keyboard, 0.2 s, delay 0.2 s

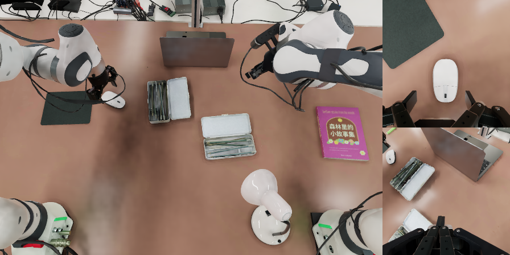R 216 732 522, -41 89 22, 71 16 69, 1. L -338 891 535, 1 100 -1, 48 0 88, 86. Camera 965, 1 92 39, 100 -1 0

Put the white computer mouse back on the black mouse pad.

R> a24 f13 s6 i2 q3 j1 x1 L> f4
